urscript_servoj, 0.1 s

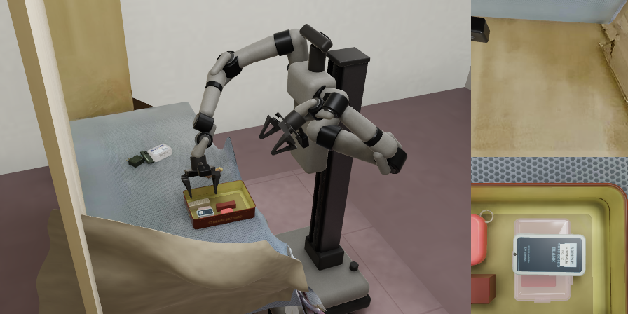R joints -72 11 -83 -75 47 31 -31, 461 117 99, 3 49 -87, 100 -5 1, 86. L joints 52 71 126 -141 5 -66 -67, 279 261 358, 79 0 -62, -3 100 -4, 89. Camera 829 1504 1233, -28 -78 -56, -94 33 0
servoj([-1.2508, 0.1935, -1.4415, -1.3023, 0.8243, 0.5365, -0.5488]) # right
rq_move(11) # right
servoj([0.9127, 1.2336, 2.2042, -2.4626, 0.0888, -1.1602, -1.1742]) # left
rq_move(2) # left

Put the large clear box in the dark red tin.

servoj([-1.2545, 0.1957, -1.4391, -1.3005, 0.8269, 0.5383, -0.5538]) # right
rq_move(7) # right
